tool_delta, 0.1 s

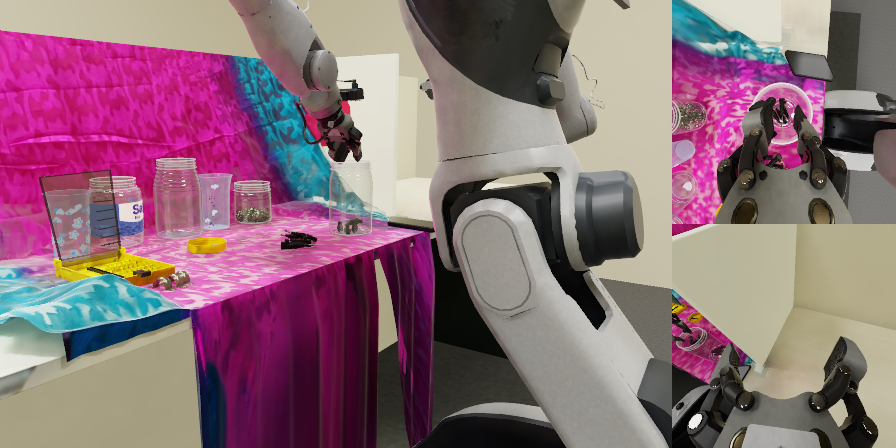R 237 -66 1646, -93 28 23, 25 3 97, 121. L 36 93 1324, 37 71 59, 85 -1 -52, 23. Camera 274, 0 19 98, 100 0 0

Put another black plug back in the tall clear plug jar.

L502495469498496505501
